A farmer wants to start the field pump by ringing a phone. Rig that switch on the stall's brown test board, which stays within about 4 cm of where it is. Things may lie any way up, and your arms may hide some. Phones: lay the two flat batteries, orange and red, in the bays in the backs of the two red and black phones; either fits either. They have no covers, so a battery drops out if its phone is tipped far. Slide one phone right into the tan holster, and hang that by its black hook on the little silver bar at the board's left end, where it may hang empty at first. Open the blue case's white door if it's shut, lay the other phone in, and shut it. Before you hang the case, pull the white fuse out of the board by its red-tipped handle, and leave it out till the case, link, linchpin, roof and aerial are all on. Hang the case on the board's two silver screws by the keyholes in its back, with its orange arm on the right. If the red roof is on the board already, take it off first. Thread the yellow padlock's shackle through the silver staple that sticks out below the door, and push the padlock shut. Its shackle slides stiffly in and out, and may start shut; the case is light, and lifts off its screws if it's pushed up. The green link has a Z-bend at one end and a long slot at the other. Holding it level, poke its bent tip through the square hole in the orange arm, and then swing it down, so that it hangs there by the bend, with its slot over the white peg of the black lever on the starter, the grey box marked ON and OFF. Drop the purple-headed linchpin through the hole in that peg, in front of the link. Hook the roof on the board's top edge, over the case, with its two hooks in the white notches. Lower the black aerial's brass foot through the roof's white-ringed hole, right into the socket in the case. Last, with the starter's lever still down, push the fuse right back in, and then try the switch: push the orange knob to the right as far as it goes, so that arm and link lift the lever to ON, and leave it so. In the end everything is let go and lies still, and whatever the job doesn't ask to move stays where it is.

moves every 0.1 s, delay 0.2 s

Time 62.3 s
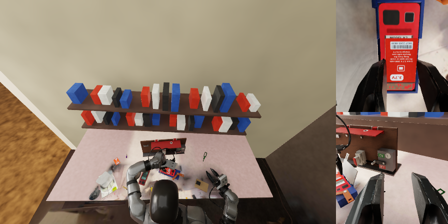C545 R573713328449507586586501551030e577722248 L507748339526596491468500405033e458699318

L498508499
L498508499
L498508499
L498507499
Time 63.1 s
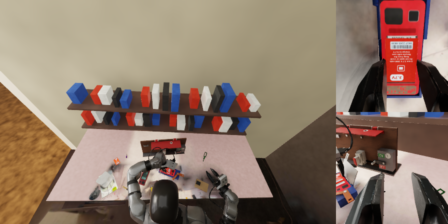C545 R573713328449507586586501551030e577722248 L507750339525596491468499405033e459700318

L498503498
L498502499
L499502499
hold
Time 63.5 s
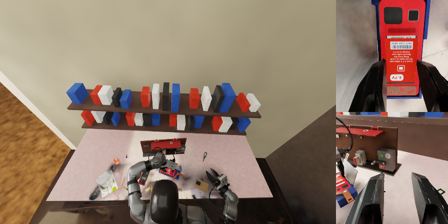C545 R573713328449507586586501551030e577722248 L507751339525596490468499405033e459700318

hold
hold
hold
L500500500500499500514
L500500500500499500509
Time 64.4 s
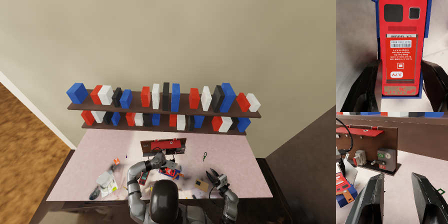C545 R573713328449507586586501551030e577722248 L506751339524597491470498405042e459700318

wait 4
R496503503499499499470 L500495500
R491506506498497498470 L500491500
R488509509497496497484 L500488500
R488510510496496497500 L500486500501500499500
R488511509496496497500 L500486500
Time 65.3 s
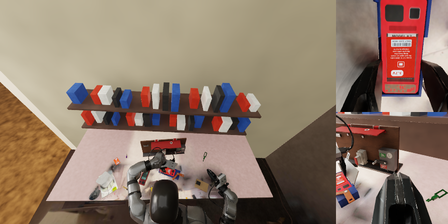C545 R571714329447508585585501553000e577722249 L506750339525597491470499405042e459700318

R488511509496496497500 L500486500500499499500
R488511509496497497500 L501487500
R491509507497498497500 L500489500
R491509507497497497500 L500493500501498498500
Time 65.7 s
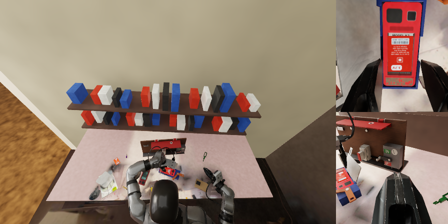C545 R566717333443513581582501557000e579722252 L506745340526596492471500404042e458697318

R489508508497496496500 L500495500501497496500
R488509509496496496500 L500496500501497495500
R489511509496496497500 L500497500501497496500
R489511509496496497500 L500497500502496496500
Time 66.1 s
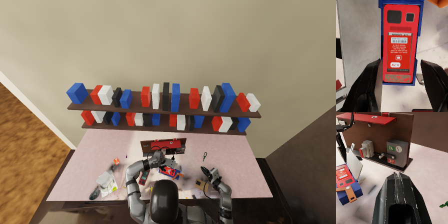C545 R563720335440517578579500561000e580722255 L506744339529595493474501404042e456697317

R489510509496496496500 L500497499502496496500
R488510509496496496500 L500497499501496495500
R492508506497498497500 L501498500501498497500
R493508506497498497500 L500498500501497497500
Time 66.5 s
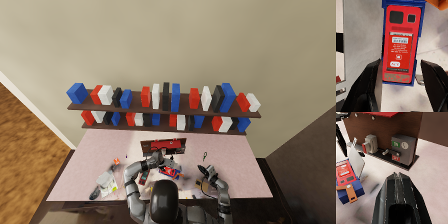C545 R558723339436522574576501565000e581722259 L506743339534594496478504402042e454698316

R491508507497497496500 L499498500501497496500
R488508508497495496500 L499498500501496495500
R488510508497495496500 L499497500502496495500
R489510508497496495500 L499497500502496495500
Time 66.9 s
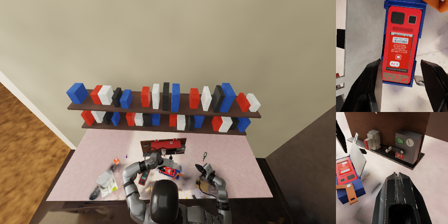C545 R556725341435526571574501568000e582721263 L505743339538593498482505402042e452699315

R489510508497496495500 L499497500502496495500
R491508507497497496500 L500497500501497496500
R491508507497496496500 L499497500502496495500
R490509507497496495500 L498497501502495495500
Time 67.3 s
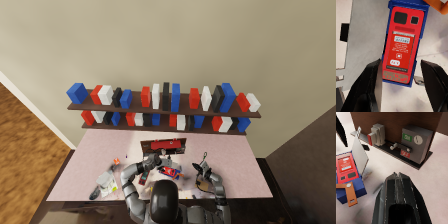C545 R551728343432531566570500572000e582721267 L505742339543590501487507401042e449700314

R489509508497495494500 L497497500502495494500
R489510508497495494500 L498496501502496494500
R489510508497495495500 L498497500502495494500
R490509506497496495500 L499496500502496495500
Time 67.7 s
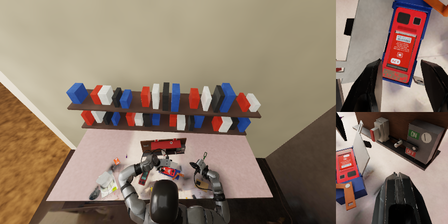C545 R547731346430537561565499576000e582720273 L503741339549587506495510401042e446702311

R490508506497496495500 L498496500502496495500
R489508507497495494500 L496496501503495495500
R489509508497494494500 L496497500503495494500
R489510507496494493500 L496496500503495493500
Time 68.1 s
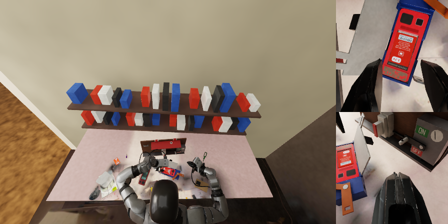C545 R543734348428542556561500579000e582720277 L502741340553584510501512401042e443704309

R490510507496495493500 L497495500502495493500
R489510506497494493500 L497494500503495493500
R489510507497494493500 L496494500503495493500
R487509507497494493500 L495494499503494492500
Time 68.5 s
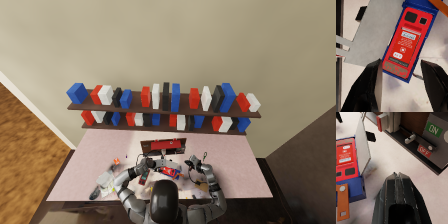C545 R539737351428550547554499584000e580718284 L500740340558579517510514401042e439706305

R487509507497494493500 L495493500503494492500
R491507506497495495500 L497494500503496493500
R491506506497495495500 L497493500503496493500e494508489
R489506507498494494500 L495493500503495493500e493508487
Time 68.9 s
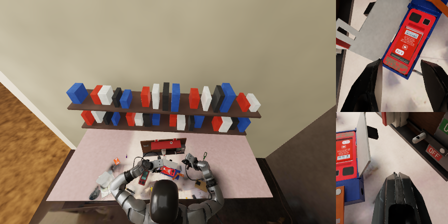C545 R534741352428557539548500588000e578717290 L497739340563574524519515403042e435708300

R486506507498493493500 L493492500503494492500
R487507507497493492500 L492492501503494492500
R492504505498495494500 L496493500503497494500
R491503505499495495500 L496492500503497494500
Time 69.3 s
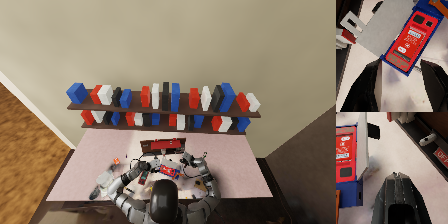C545 R530743354429563530540501592000e575716296 L494738340567568529528514405042e433710296

R488502505499494496500 L495493500502496493500
R484501507500492495500 L492493500502495492500
R485502506499492494500 L493491500503495492500
R487501506500493495500 L494491500503495493500
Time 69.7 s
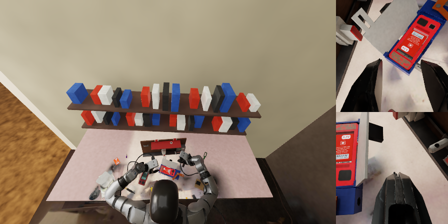C545 R526745355430568523534503594000e571714300 L492736340570563534534513407042e430711291

R492499505501496497500 L492490500503495493500
R497497504 L489490500503494492500
R497495504 L487489500503494491500
R497494504 L489487501504494491500
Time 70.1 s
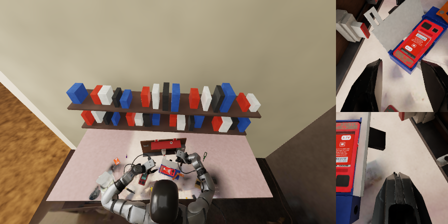C545 R524747356432571518529504596000e568713304 L488735340572557541542511410042e428710285

R497494504 L488487502504494492500
R497493504 L487487502504494492500
R498495503 L485488502504494493500
R499497502 L485487502504494493500
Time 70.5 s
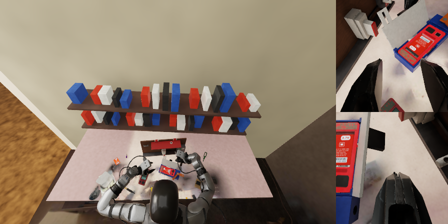C545 R523747356432571518529503596000e568713304 L484732340573549547549509413042e426710279

L488489501504495494500e501508487
L489489500503496494500e502510487
L487491499503495495500
L485494497502495495500
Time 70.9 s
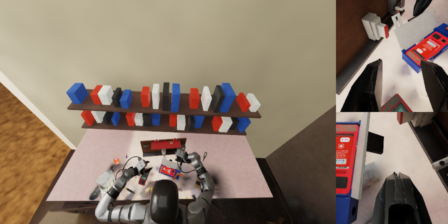C545 R523746357432571519528502596000e568713304 L479729341573541554557507418042e426711273

L485493497503495495500
L485491498503496495500
L488493499503496496500
L487494498502496496500
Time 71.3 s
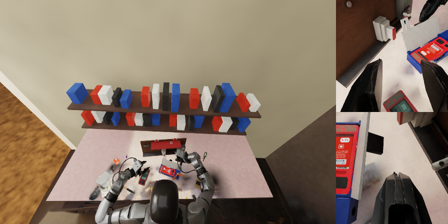C545 R523746357432571519528502596000e568713304 L474726340572535560563505422042e426714269

L487494496502496496500
L485494496502496496500
L485494496503496496500
L484494496503495496500
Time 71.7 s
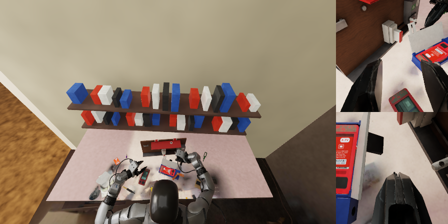C545 R523746357432571519528502596000e568713304 L469724340570530565567504426042e427716265

L484494496502495496500
L485494495502496496500
L486494494502496497500
L486495493502496496500
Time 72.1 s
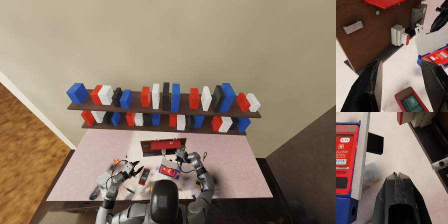C545 R523746357432571519528502596000e568713304 L463721339567524570572503431042e428718261

L487495492502496496500
L486494492503497496500
L487495492503497497500
L488495493502497497500
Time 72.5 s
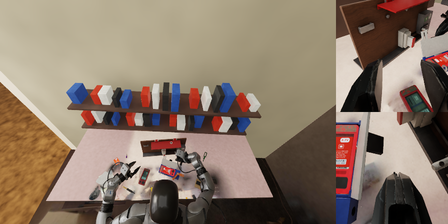C545 R523746357432571519528502596000e568713304 L457719337563518575576502435042e430719257

L492498495501498498500
L492498495501498498500
L492498495501498497500
L492498494500498498500
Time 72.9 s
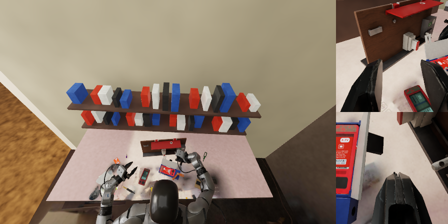C545 R523746357432571519528502596000e568713304 L454717336561514578579502438042e431720254

L493498494500498498500
L494499494500498498500
L494500495500499497500
L495500496500499498500
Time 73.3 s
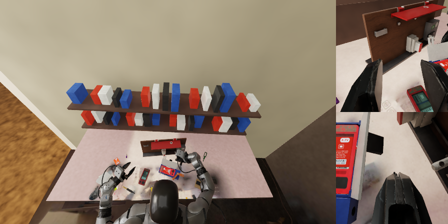C545 R523746357432571519528502596000e568713304 L450716335558512580581502441042e431720253

L495500496
L496500496500499498500
L497500496
L497501496500500498500
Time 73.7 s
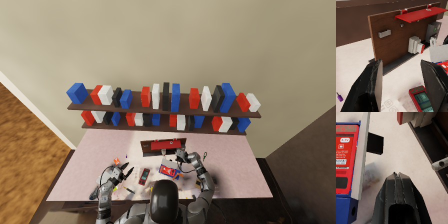C545 R523746357432571519528502596000e568713304 L448715334557509582582501443042e432721252

L497501496500500498500
L496501496
L497501496500499499500
L497501496
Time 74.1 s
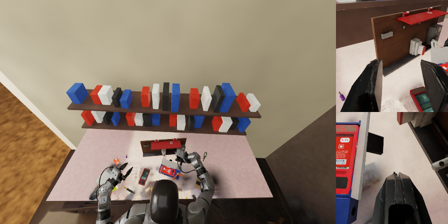C545 R523746357432571519528502596000e568713304 L446714334556507583583501444042e433721251

L497500496500499498500
L497500496
L497501496
L498501496499500499500
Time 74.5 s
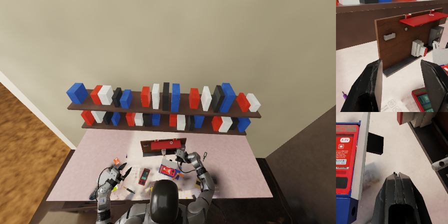C545 R523746357432571519528502596000e568713304 L445713333554505584584501446042e433721251

L499502497
L501502497
L501503498
L501503498
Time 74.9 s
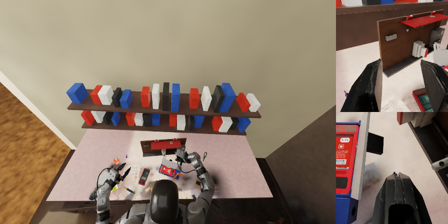C545 R523746357432571519528502596000e568713304 L444713333554505584584501446042e433721250

L502503498
L502502498
L502501499
hold
